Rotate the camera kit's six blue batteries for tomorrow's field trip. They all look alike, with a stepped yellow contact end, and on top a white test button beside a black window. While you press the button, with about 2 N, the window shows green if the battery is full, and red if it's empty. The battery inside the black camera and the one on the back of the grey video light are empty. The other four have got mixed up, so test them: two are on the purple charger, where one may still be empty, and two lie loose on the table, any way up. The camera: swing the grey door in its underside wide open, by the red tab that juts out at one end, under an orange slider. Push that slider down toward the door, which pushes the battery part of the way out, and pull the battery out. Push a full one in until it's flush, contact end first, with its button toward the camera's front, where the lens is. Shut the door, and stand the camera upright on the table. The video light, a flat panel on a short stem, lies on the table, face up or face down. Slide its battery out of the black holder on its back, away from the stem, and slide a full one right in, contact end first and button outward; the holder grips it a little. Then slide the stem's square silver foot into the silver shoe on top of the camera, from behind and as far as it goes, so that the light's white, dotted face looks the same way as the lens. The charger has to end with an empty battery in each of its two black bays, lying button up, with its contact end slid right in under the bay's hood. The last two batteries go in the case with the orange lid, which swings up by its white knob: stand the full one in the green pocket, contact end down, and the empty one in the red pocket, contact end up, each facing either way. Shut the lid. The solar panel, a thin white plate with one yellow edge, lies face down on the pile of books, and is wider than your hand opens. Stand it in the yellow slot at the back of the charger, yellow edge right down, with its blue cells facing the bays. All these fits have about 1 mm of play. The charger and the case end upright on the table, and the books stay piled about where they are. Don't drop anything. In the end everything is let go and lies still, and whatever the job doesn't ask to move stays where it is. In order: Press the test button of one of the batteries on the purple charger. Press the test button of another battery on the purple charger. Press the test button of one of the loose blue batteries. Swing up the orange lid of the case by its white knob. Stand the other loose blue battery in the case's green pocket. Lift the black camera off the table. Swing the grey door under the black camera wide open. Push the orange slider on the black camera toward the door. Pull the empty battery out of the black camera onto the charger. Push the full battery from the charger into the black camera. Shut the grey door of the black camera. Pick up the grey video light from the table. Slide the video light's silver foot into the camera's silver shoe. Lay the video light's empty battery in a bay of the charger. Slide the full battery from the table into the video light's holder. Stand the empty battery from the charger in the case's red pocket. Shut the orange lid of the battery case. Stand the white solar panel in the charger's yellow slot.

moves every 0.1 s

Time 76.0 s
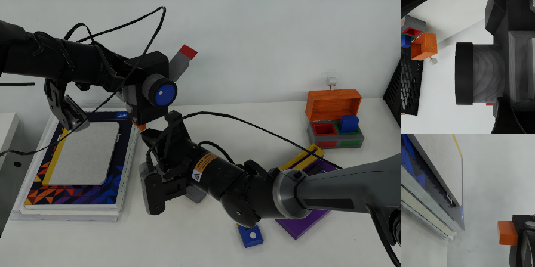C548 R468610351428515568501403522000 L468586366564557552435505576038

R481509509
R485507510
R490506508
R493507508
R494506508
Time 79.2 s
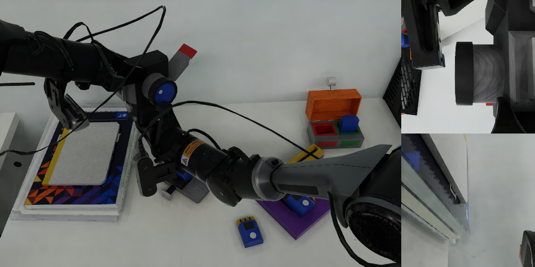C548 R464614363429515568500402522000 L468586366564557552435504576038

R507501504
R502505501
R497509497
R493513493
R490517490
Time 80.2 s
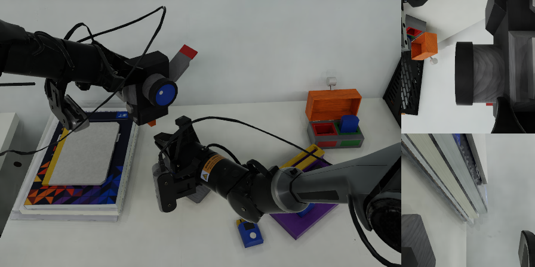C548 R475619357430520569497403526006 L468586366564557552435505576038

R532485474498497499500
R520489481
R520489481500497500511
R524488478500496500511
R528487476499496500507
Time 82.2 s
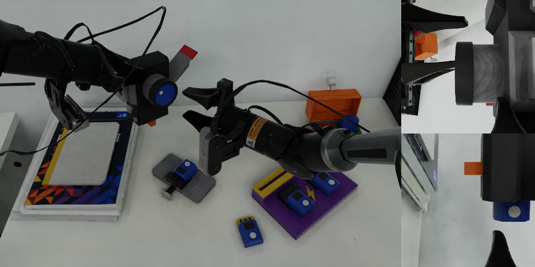C548 R487605367420504559506401516044 L468586366564557552435505576038

R492498505502498501500
R493499503
R494499500
R494499498
R494498497
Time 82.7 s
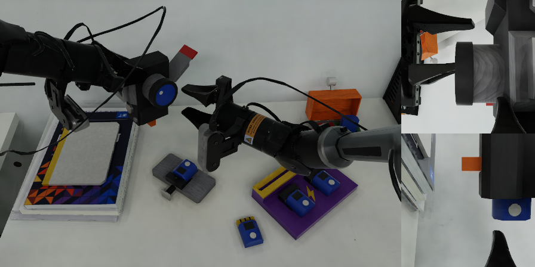C548 R486605369419503559507401515044 L468586366564557552435505576038

R494498497
R494499497
R495499497
R496500497
R497500498
R498500499
R498500499
R498500499
hold
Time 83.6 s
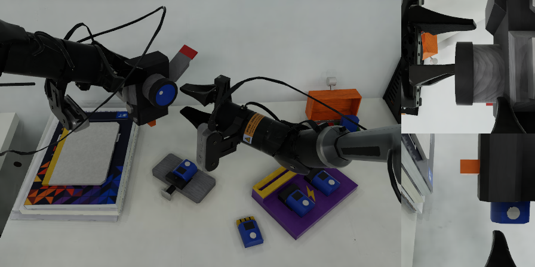C548 R486605369419503559507401514044 L468586366564557552435505576038

hold
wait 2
R495501503
R489501506
R485503508
R485504508
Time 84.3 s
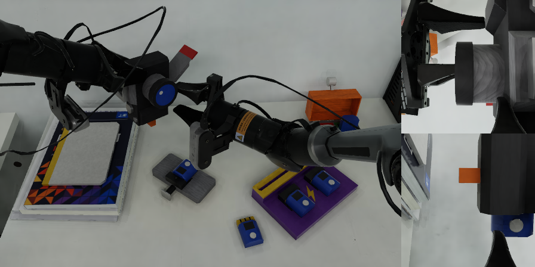C548 R482605370418502558507401513044 L468586366564557552435505576038

R490504507
R493504507
R494503507
R494502507
R495502506
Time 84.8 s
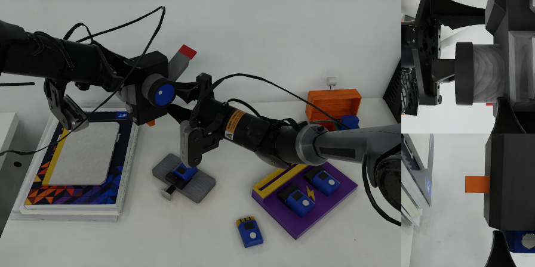C548 R478606372418502557507401513044 L468586366564557552435505576038

R495502506
R495502506499501500500
R495501505
R497501504
R499500502
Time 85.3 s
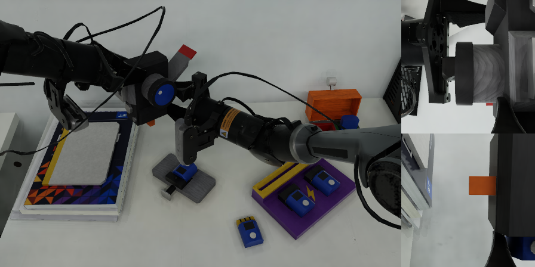C548 R476607374418503558507401514044 L468586366564557552435504576038

hold
hold
hold
hold
R500499501500500501478
R500499501500500501478
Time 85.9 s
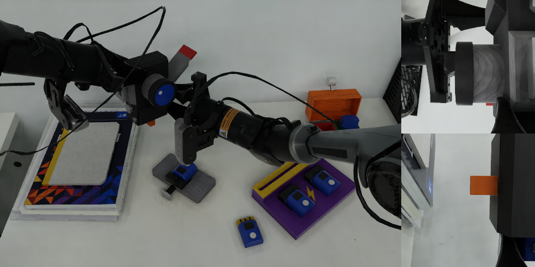C548 R476607374419503558506401514034 L468586366564557552435504576038

R500500500500500500489
R500499500500500500489
R500499500500500500489
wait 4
R504500503500501500490
R507500506500502500490
R511502509
R514502512500503500490
R517503514
R519503516
R521504518
R520504517
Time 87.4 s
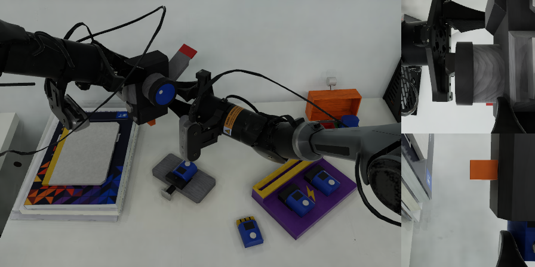C548 R478607376419503558507401514033 L468586367564557552435504575038

R519504515
R518504514
R518504514
R517504513
R514504512
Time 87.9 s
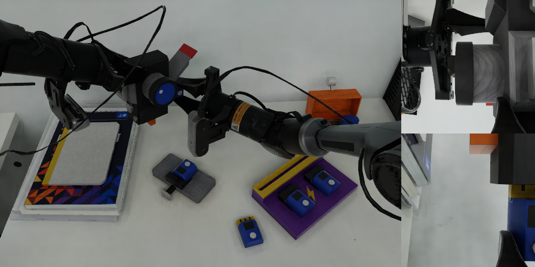C548 R482608380419503559507401515033 L468586366564557552435504576038

R510503508
R506502504
R504502502 L498500501
R504502502
R503501502
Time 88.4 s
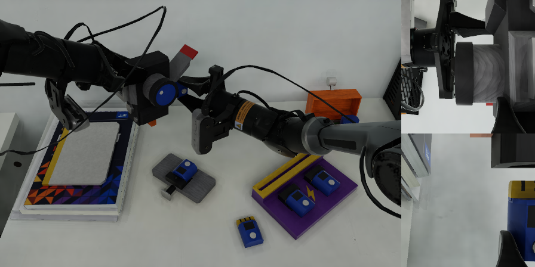C548 R484608381420503560507401515033 L468586366564557551435505576038

R503501502
hold
hold
hold
hold
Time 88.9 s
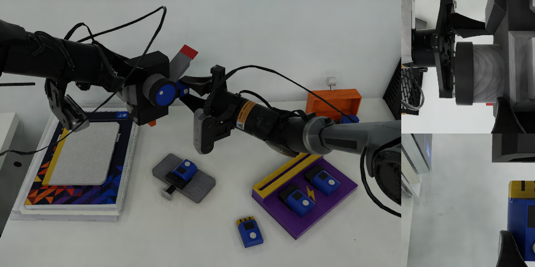C548 R485609381420503560507401515033 L468586366564557551435505576038

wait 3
R510501494
R520502488
R532502497498505497490
R539497509498510495490
R531493512499510496490
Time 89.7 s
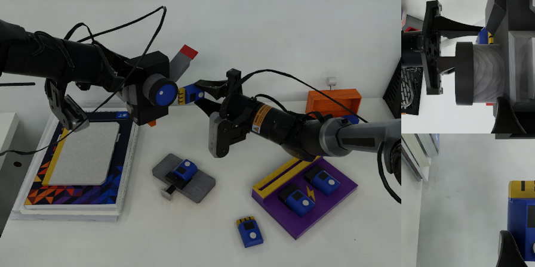C548 R492610380422506562506402517033 L468586366564557551435505576038

R534495514497513495490
R538499514496514495490
R540501515495515494490
R544502514494516494490
R547502512493516493490
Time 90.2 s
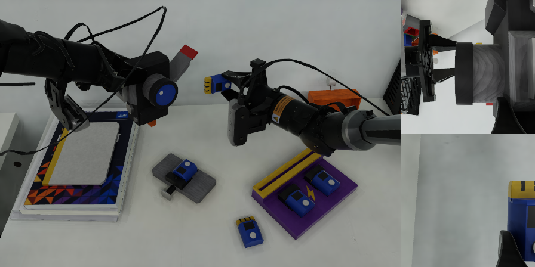C548 R506610386434514574502402520033 L468586366564557551435505576038

R546502509493515494490
R547503507492515494490
R548505504492515494490
R547506502492515494490
R547507498491514494490
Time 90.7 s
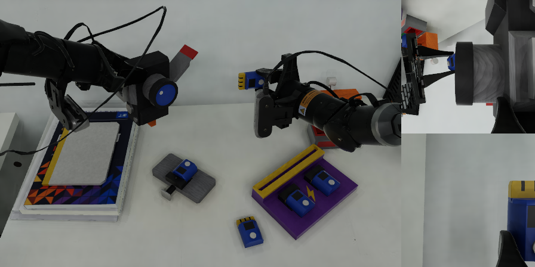C548 R526612388453527584499405530033 L468586366564557551435505576038

R547508496490514494490
R547508494490514495490
R546509491489514495490
R546510488489513495490
R545511486488513495490
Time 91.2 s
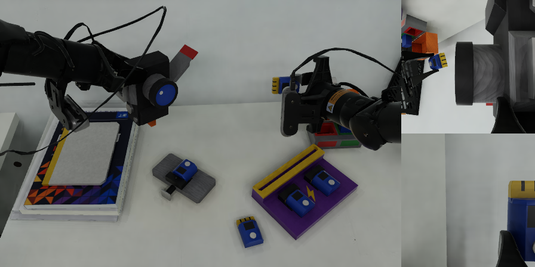C548 R544615386470541586500410543033 L468586366564557551435505576038

R544512482488512496490
R543513479487512497490
R542514478487512497490
R540515475487511497490
R539516472486511497490
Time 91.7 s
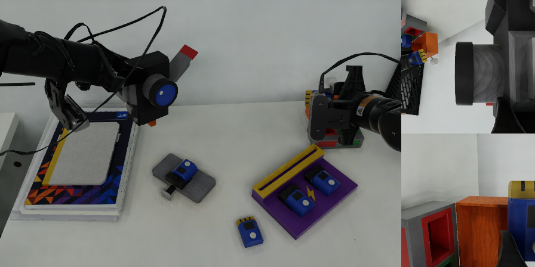C548 R560619378485555582504417556033 L468586366564557551435505576038

R537516470486510498490
R534516468485510499490
R532516465485510500490
R530517464485510500490
R528517461484509501490
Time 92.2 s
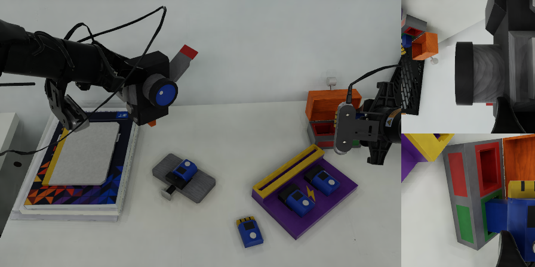C548 R573625366496569572512429569033 L468586366564557551435505576038

R526518459484508501490
R524517458484508502490
R520517456484507503490
R517517454483506504490
R514517453483506505490
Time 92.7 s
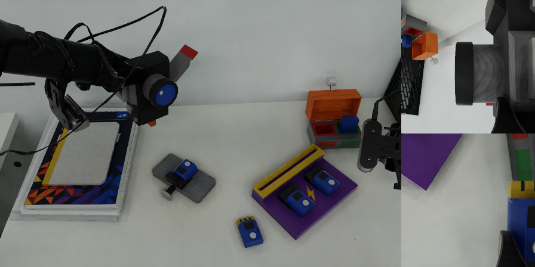C548 R582630351502582557523444580033 L468586366564557551435505576038

R510517452483506505490
R507516450483506506490
R505515451484506506490
R502514450484505508490
R499513449484505509490
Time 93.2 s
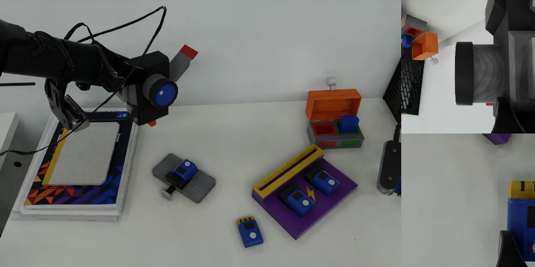C548 R586635334499592540534462586033 L468586366564557551435505576038

R497512450485504509490
R493511450484504510490
R490510449484503511490
R488508451485503511490
R485507453487502511490
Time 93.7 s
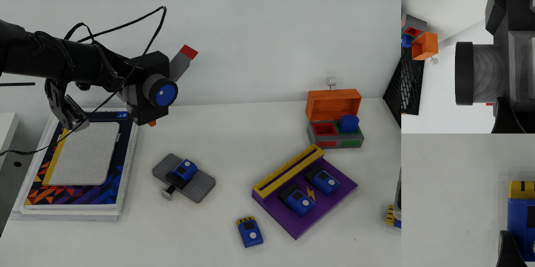C548 R584637317490597524544483588034 L468586366564557551435505576038

R484506458488502511490
R485506463489501511490
R487504471491501509490
R488506476493500507490
R488508479495500506490
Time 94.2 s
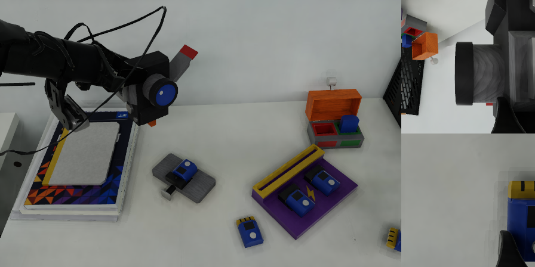C548 R581639308482597516548495588034 L468586366564557551435505576038

R489509481495499506490
R490507484496499505490
R492507488497499504490
R493510490497499503490
R495512491497499502490
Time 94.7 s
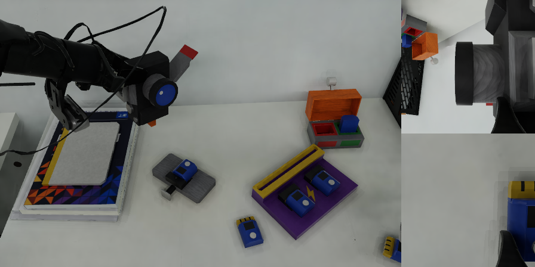C548 R579641305478597514548498588034 L468586366564557551435505576038

R495513491497499502490
R495512491497499502490
R494509491497499502490
R494506491497499502490
R494504491497498502490
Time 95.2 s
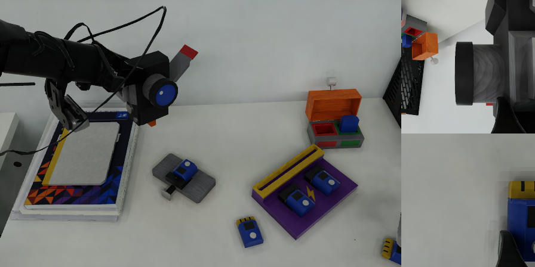C548 R580643305479597515549497587034 L468586366564557551435505576038

R494504490497498503490
R494504490497498503490
R494504490496499503490
R494503491497499502490
R495503492497499502490
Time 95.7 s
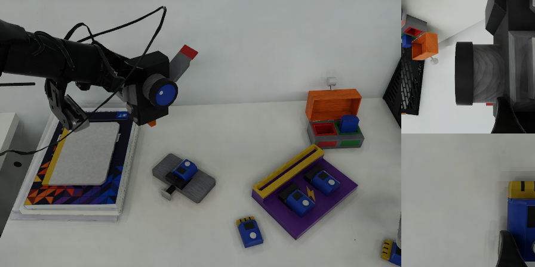C548 R579643305478596515548497588034 L468586366564557551435505576038

R496503493497499502490
R496503494497499501490
R497502495
R499502496
R500502497
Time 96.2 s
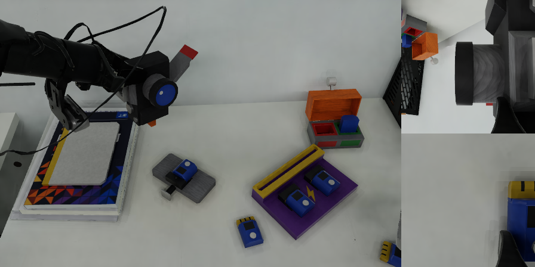C548 R579643304477596514548499588034 L468586366564557551435505576038

R500502497
R500502498
R500502498499500500521
R500501498499500500521
R500500499500500500514
R502498505
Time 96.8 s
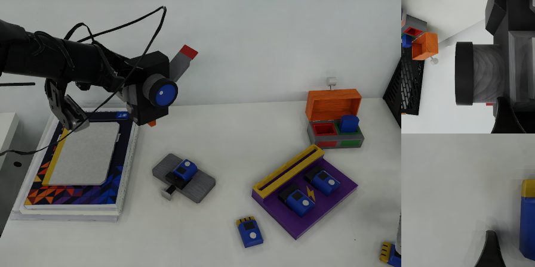C548 R578644302476596511548502588053 L468586366564557551435505576038

R503498505
R502498505
R502498505
R502498505
R502498504
R505492505
R507486505503500499500
R509480506504500498500
R509477505503501498500
R498474514502505499500
R487473523502508499500
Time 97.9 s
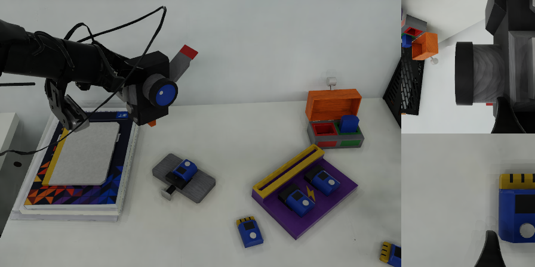C548 R579638305479597514550498587053 L468586366564557551435505576038

R477473528503511499500
R471474529503512500500
R474478524502511500500
R472480523501511501500
R468482522501511501500
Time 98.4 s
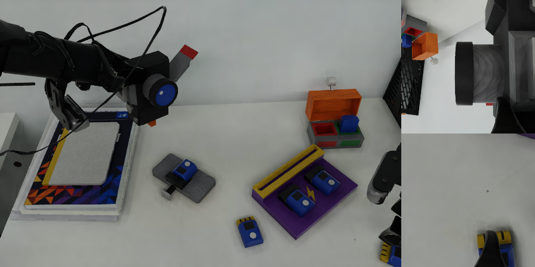C548 R569630316482596520562496578053 L468586366564557551435505576038

R468485521500511502500
R466490519499511502500
R464494517498511502500
R463496516498511502500
R475497512499508501500
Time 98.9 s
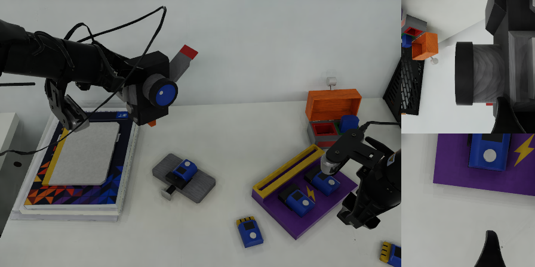C548 R554628323482596520573499568053 L468586366564557551435505576038

R479498509499506501500
R480499507500505501500
R480500508500505501500
R481499507500504501500
R485498508501503500500
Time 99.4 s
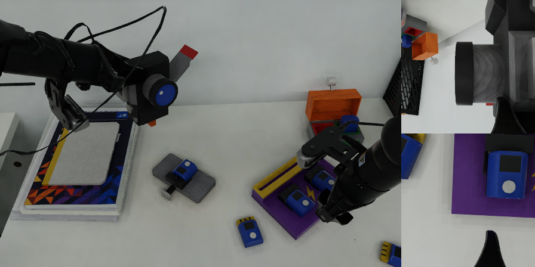C548 R547629324483597519577501563053 L468586366564557551435505576038

R487497508501503500500
R489497508
R490498507501502501500
R490498506501502501500
R490498506
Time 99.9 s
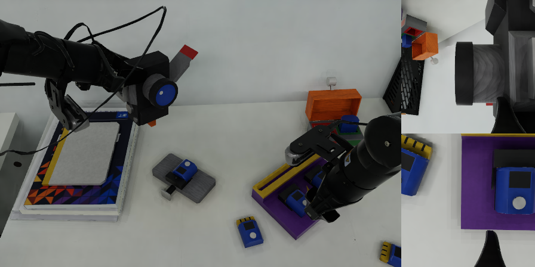C548 R543630325484597519579502561053 L468586366564557551435505576038

R492497506
R495496506
R497496505
R497496505
R497496505
R497496505
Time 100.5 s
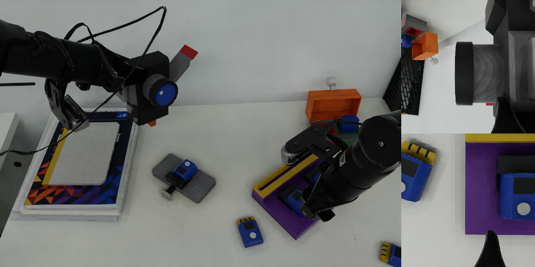C548 R542629326484597519580502560053 L468586366564557551435505576038

R498497504
R499498503
hold
hold
hold
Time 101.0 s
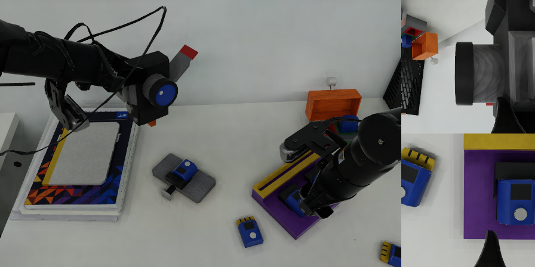C548 R542629327483597520580501561053 L468586366564557551435505576038

hold
R498510502
R496519505
R496525506
R496525505
R497522502
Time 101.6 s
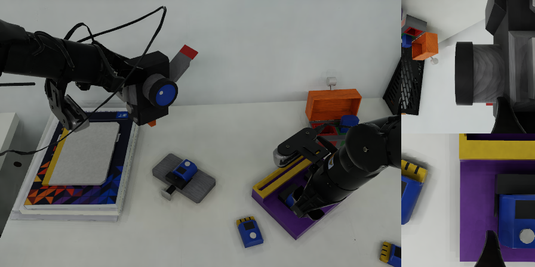C548 R540636330484596521580500560053 L468586366564557551435505576038

R498519500
R499512498
R500507496
R501504496
R501503495
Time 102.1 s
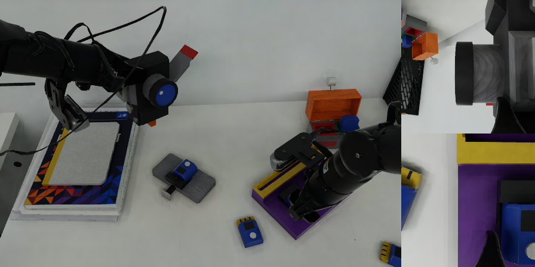C548 R540639331484596522580500560053 L468586366564557551435505576038

R501503495
R501503495
R500502496499501500469
R500501498499501500469
R500500499499501500482
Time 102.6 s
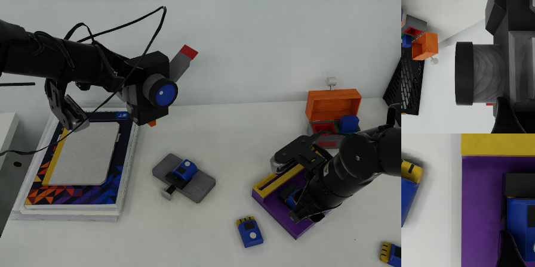C548 R540640329484597520579500561034 L468586366564557551435505576038

R500500500500501500489
R500500500500501500489
R500500500500501500489
hold
hold
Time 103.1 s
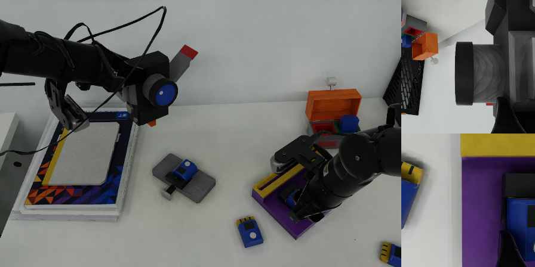C548 R540640329484597520580501560034 L468586366564557551435505576038

R504501495
R507501491
R510502488
R511502486
R510502487
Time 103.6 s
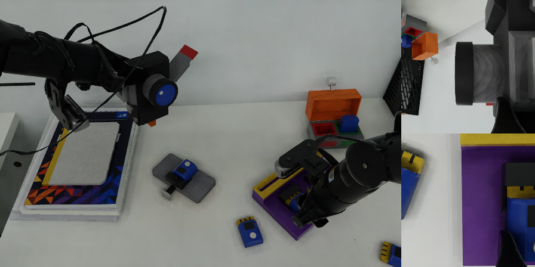C548 R541640327484596522580500560034 L468586366564557551435505576038

R508502490
R509502491
R509502490
R510503489
R510503489
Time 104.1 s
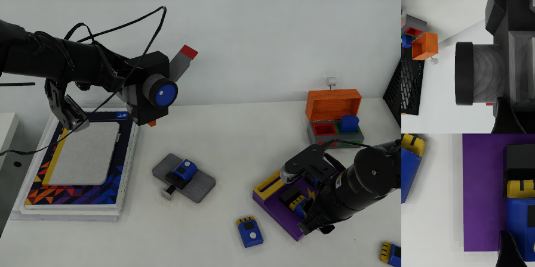C548 R543640324483596522580500560034 L468586366564557551435505576038

R509502492
R507502494
R506503495
R505502495
R505502495
R505502495
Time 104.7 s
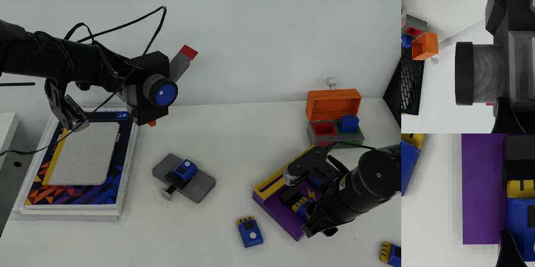C548 R544640324483596522580500560034 L468586366564557551435505576038

R505502496
R503502497
R502502497
R501502498
R501501498
R501501498
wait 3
R501494499
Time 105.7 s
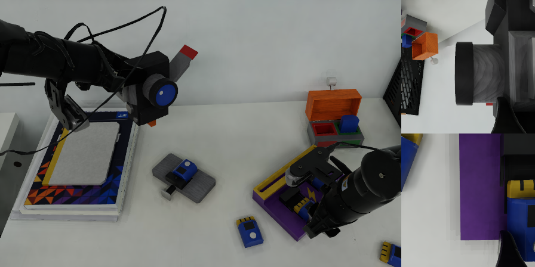C548 R545640323484596522580500560034 L468586366564557551435505576038

R501486499
R501480499
R499474503
R494473524511498501490
R489475544518495502490
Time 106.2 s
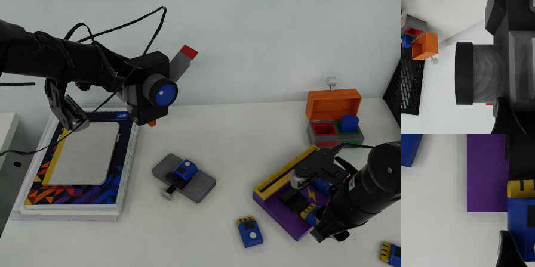C548 R546636320485597517579501561034 L468586366564557551435505576038

R489479543518495502490
R486479548520494502490
R485480551521493501490
R485481549520493501490
R482478551521492501490
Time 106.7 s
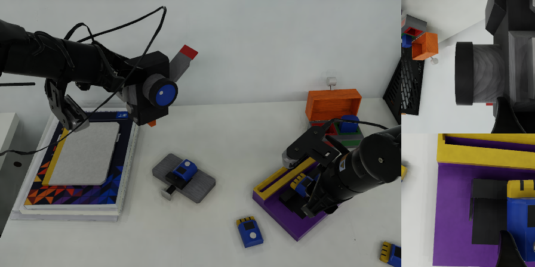C548 R544633334484593534575489566034 L468586366564557551435505576038

R480476552522491501490
R480477547521491501490
R478475548522490502490
R476473550523490502490
R478473545520491502490
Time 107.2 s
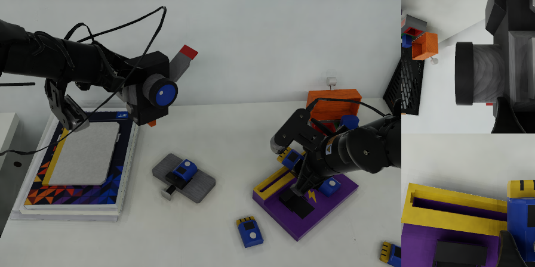C548 R539630348480585549567475570034 L468586366564557551435505576038

R475471545522491502490
R473469546523489502490
R475471540520491502490
R473469540521490503490
R470466541523489503490
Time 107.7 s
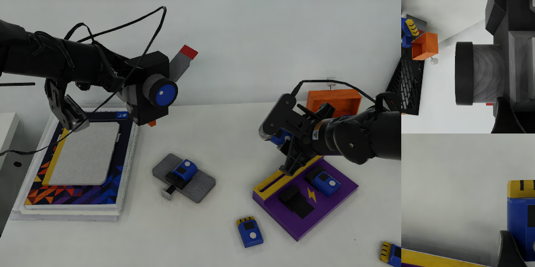C548 R535627359476576561559462571034 L468586366564557551435505576038

R473469535520490503490
R469467535522489503490
R465465536523487503490
R460462538526485504490
R457460536527485504490
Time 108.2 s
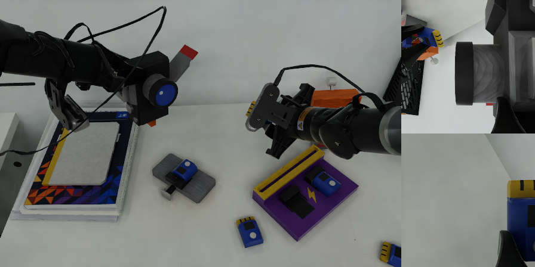C548 R526622373466559573548444568034 L468586366564557551435505576038

R456461532527484504490
R455462529527483504490
R455463524527483504490
R454463520527483504490
R453465516527482505490
